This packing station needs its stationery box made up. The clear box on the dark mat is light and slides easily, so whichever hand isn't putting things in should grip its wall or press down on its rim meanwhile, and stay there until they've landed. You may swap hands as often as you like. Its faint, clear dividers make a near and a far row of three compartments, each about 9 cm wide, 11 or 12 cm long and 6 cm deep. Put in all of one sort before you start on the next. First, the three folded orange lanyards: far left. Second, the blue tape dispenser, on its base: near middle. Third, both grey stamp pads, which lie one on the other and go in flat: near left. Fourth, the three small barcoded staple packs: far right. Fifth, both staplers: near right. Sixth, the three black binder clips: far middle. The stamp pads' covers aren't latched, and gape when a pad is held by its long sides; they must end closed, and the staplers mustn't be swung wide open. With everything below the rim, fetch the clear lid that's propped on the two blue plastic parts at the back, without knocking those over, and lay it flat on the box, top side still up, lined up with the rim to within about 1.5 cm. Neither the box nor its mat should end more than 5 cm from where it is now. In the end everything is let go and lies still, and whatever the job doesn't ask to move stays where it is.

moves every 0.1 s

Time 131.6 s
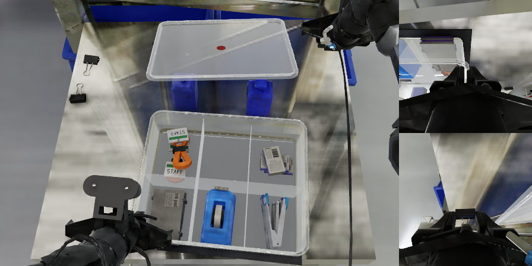C561 R562655386497591542400494506032 L466660298506582557401499510003

R458449453502466496490
R448472445499460495490
R444492441496457494490
R444501442496457494490
R444504442498457495490
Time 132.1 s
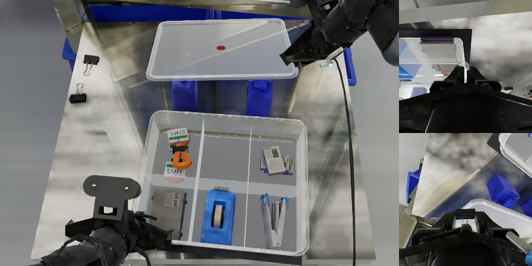C561 R542643365482593533412500452032 L466660298506582557401499510003

R445505440498457495490
R445505440499456496490
R445505441500457496490
R445510440500457496490
R446515439499458496490
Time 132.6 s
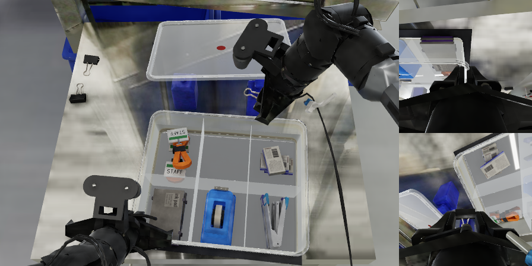C561 R521643342472594520457506410032 L466660298506582557401499510003

R453527446496464496490
R460536454494470495490
R474531470494481496490
R485525484494491497490
R493519492494497498490
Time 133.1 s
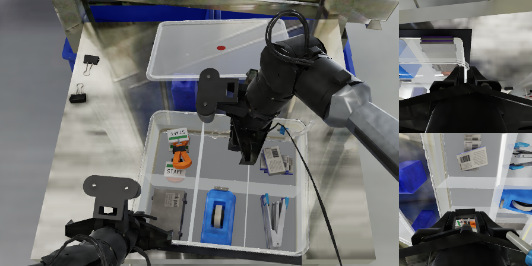C561 R509648330472595509488506401032 L466660298506582557401499510003

R495516494494499499490
R495514494495499499490
R495513494495499499490
R495513494495499500490
R496510494496500500490
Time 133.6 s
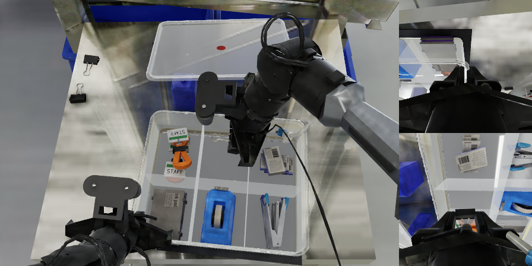C561 R509651329472596507489504401032 L466660298506582557401499510003

R497506495497500500490
R499504496
R500503497
R501502498
R501502498
R501501498
